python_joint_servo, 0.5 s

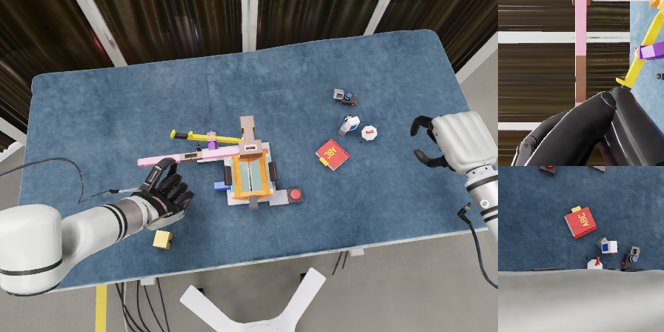R joints 17 -55 4 -111 -74 76 -23, 370 -361 177, 32 46 -83, 91 9 40, 26, tips -18 97 109, -35 119 134, -30 86 77, -42 86 60, -61 81 54. L joints -56 -57 -31 -124 134 -34 117, 395 120 190, 97 -26 0, 0 1 -100, 9, tips 8 95 105, 32 108 137, 31 83 84, 45 84 67, 61 81 58. Camera 147 10 760, 35 -5 -93, -14 -99 0
right.servo_j([0.290, -0.967, 0.074, -1.929, -1.299, 1.330, -0.395])
right.gripper.move(0.026)
right.move_thumb(-0.018, 0.097, 0.109)
right.move_index(-0.035, 0.119, 0.134)
right.move_middle(-0.030, 0.086, 0.077)
right.move_ring(-0.042, 0.086, 0.060)
right.move_little(-0.061, 0.081, 0.054)
left.servo_j([-0.971, -0.997, -0.538, -2.172, 2.336, -0.587, 2.049])
left.gripper.move(0.009)
left.move_thumb(0.008, 0.095, 0.105)
left.move_index(0.032, 0.108, 0.137)
left.move_middle(0.031, 0.083, 0.084)
left.move_ring(0.045, 0.084, 0.067)
left.move_little(0.061, 0.081, 0.058)

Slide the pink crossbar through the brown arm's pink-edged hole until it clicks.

right.gripper.move(0.032)
right.move_thumb(-0.018, 0.097, 0.108)
left.servo_j([-1.013, -1.042, -0.553, -2.172, 2.341, -0.640, 2.013])
left.gripper.move(0.000)
left.move_index(0.032, 0.107, 0.137)
